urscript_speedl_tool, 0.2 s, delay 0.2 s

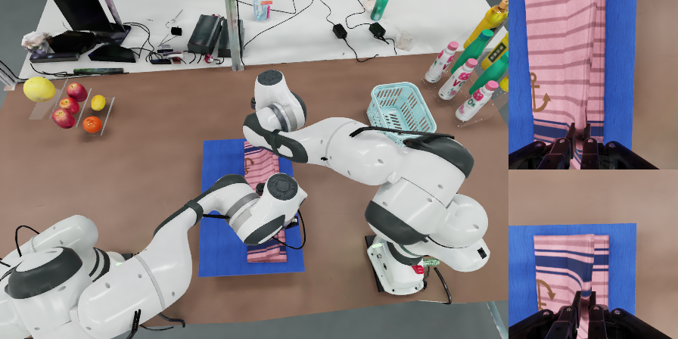R 37 947 582, 2 100 0, 100 -2 5, 12. L 50 945 263, 1 100 0, 100 -1 5, 12. Camera 1134, -2 89 45, 100 2 0

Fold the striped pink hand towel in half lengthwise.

speedl(in_tool([0.000, 0.025, 0.114, 0.00, 0.00, 0.00]), a=5) # right
rq_move(254) # right
speedl(in_tool([0.002, 0.029, 0.112, 0.00, 0.00, 0.00]), a=5) # left
rq_move(255) # left
